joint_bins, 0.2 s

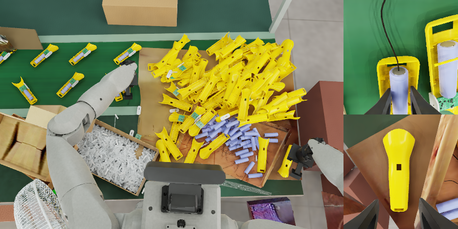R joints -44 -94 79 112 40 35 47, 353 -511 91, 0 0 -100, 41 91 0, 45. L joints 66 34 -93 -56 -47 -45 57, 718 301 8, 8 21 -97, -18 96 19, 21. Camera 30 24 1391, 36 2 -93, 6 -100 0

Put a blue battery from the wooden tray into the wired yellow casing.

128 128 128 128 128 128 128 131 132 129 130 125 133 126 134 63
